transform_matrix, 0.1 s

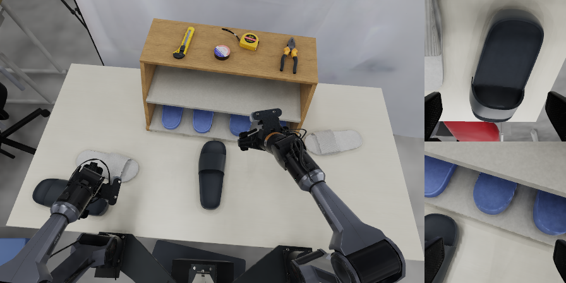R 359 -140 192, 56 15 -82, 25 -97 -1, 99. L 149 383 109, 6 43 -90, -100 5 -4, 98. Camera 2 -4 893, 42 1 -91, 8 -100 3
right matrix: 0.794 0.246 0.556 0.359 0.198 -0.969 0.145 -0.140 0.575 -0.005 -0.818 0.192; gripper: 0.099
left matrix: -0.024 -0.998 0.055 0.149 -0.903 0.046 0.428 0.383 -0.430 -0.039 -0.902 0.109; gripper: 0.098

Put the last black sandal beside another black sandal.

left matrix: -0.098 -0.992 0.083 0.144 -0.878 0.126 0.462 0.401 -0.469 -0.027 -0.883 0.113; gripper: 0.099
